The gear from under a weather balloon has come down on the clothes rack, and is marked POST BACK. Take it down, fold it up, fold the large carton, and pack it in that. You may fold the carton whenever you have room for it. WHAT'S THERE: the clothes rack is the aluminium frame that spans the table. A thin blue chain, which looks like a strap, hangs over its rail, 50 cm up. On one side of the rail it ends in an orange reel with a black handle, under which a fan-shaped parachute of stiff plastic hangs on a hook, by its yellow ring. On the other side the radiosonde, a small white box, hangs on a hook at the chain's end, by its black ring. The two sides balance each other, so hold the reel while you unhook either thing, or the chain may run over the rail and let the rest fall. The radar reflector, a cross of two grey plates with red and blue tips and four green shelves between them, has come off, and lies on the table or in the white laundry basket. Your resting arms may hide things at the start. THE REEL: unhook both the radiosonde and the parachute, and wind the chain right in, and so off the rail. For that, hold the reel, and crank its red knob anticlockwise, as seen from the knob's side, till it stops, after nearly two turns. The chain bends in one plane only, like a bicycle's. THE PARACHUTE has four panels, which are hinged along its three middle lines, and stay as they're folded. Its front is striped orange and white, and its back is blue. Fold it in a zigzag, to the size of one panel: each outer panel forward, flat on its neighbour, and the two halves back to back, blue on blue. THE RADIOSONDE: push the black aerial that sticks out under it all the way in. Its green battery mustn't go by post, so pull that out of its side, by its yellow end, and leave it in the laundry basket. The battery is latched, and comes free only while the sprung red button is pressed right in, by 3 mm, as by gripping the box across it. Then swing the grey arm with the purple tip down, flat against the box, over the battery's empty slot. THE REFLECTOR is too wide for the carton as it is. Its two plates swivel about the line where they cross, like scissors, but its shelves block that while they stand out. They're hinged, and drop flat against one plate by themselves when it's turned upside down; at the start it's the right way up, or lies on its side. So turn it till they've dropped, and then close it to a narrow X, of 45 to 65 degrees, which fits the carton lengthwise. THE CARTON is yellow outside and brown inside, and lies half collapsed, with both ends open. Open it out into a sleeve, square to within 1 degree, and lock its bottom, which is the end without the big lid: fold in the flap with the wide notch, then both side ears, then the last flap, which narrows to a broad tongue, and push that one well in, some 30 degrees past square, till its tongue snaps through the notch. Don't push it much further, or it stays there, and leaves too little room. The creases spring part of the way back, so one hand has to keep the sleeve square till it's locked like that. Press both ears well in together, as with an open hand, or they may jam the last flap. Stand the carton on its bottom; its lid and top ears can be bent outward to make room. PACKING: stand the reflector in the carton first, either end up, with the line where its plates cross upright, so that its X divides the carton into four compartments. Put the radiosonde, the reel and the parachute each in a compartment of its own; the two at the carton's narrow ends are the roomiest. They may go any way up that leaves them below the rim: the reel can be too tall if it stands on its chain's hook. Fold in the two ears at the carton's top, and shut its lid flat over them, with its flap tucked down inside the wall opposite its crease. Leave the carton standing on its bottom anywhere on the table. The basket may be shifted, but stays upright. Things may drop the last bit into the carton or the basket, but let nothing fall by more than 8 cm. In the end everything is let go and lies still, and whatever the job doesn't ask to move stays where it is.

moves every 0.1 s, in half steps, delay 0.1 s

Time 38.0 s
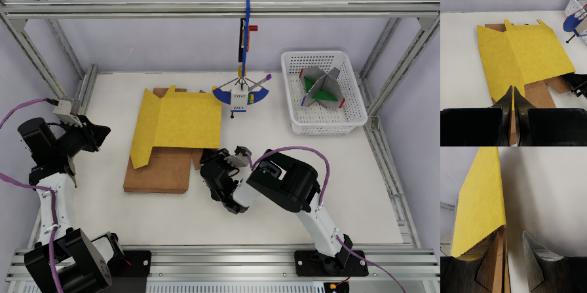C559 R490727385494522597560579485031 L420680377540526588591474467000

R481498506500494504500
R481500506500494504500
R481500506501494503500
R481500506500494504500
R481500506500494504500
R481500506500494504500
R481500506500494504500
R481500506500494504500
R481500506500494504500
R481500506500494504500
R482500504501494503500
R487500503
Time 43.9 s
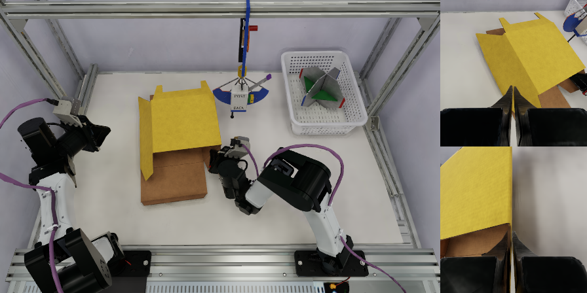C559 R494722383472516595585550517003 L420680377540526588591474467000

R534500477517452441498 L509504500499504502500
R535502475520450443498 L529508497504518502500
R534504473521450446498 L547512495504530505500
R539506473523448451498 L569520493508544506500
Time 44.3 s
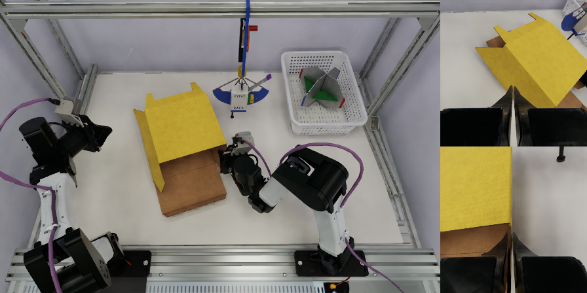C559 R500721382459517589589529535003 L422680377543526587589473464000

R543508473522448453498 L584524490512554508500
R558510478519446463498 L590526488514560507500
R567510483515446472498 L591526484516562508500
R574512487510444480498 L592528483516562508500
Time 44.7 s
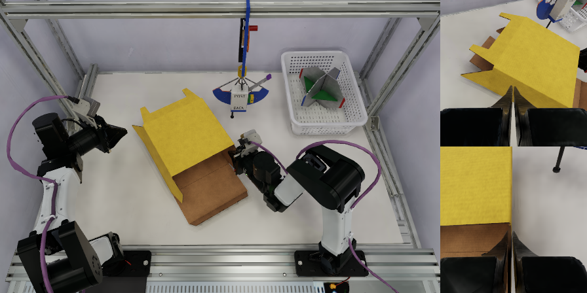C559 R509720381444517581583512554003 L434683377562524575578477442000

R573512486508442484498 L593526481516562508500
R568512481505438487498 L592524483519562507500
R567512476503436490498 L590518483519562507500
R565512471502436492498 L588518482517562507500
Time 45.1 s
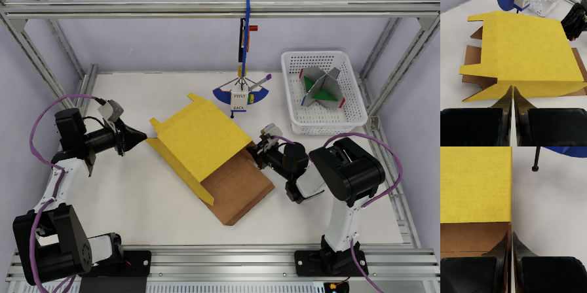C559 R524720385431518570572506569002 L448687376581523554558483420000

R562512467501436494498 L587518480517562507500
R561512464501438494498 L587522475515562506500
R565512462501440494498 L587526471512562504500
R568512461500442496498 L587528466510560503500
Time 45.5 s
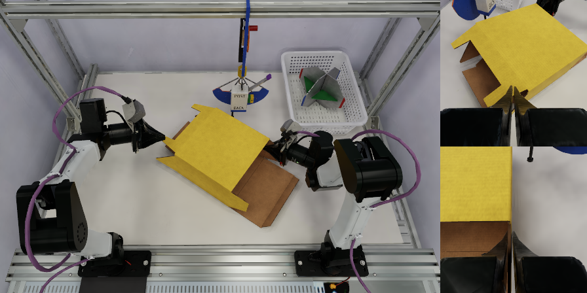C559 R537720385417518553554503584002 L462690376593524529532493405000

R569514459499444497498 L586530464508558502500
R563516456498448499498 L593542456506546501500
R561520453497452501498 L599552452503536499500
R538518452496462503498 L569540457499522497500
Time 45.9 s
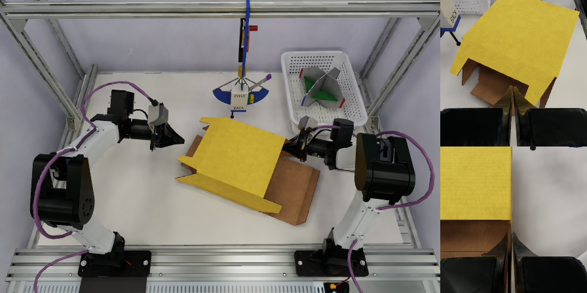C559 R550720385409520536537499593003 L477695373596526505505499400000

R523518456495472504498 L535528475496510498500
R513516457493482505498 L505516494
R508518459490490502498 L493514496493496501500
R499518463490494502498 L493516492490496502500
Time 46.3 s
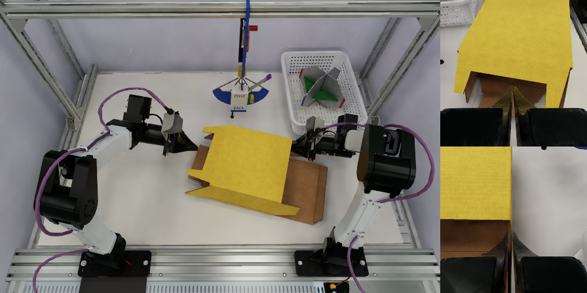C559 R554720384405518525525497597003 L485697370597525497496503400000

R498518474491496500498 L491518491490498502500
R496518482489498499498 L492518489488498501500
R497518485489498499498 L492520489487498503500
R497518487489500499498 L493520487487498503500
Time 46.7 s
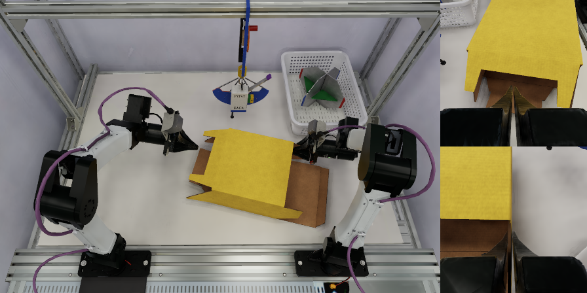C559 R554720381404517524524497597002 L485697370597524497496504400000

R497518487489500499498 L493518487488498501500
R498518490489500499498 L491518486488498501500
R498518490489500499498 L490518488488498501500
R498518490489500499498 L491518486488498501500
R498518490489500499498 L491518486488498501500
R498518490489500499498 L491518486488498501500
R498516490489500499498 L491518486488498501500
R498516490489500499498 L491518486488498501500
